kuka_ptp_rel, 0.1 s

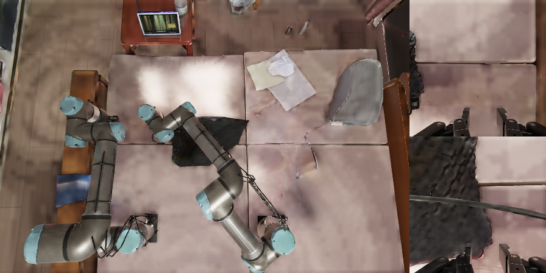R joints 128 -28 36 -91 -98 38, 593 227 52, 0 -18 -98, -1 98 -18, 40. L joints 92 -77 91 -104 -100 2, 571 476 223, 0 -16 -99, 0 99 -16, 40. Camera 309 24 1387, 16 -1 -99, 0 -100 1

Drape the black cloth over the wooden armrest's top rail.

R: PTP_REL {A1 -0.21, A2 -0.38, A3 0.36, A4 -0.02, A5 -0.02, A6 -0.21}
R: GRIP(39.6)
L: GRIP(40.3)
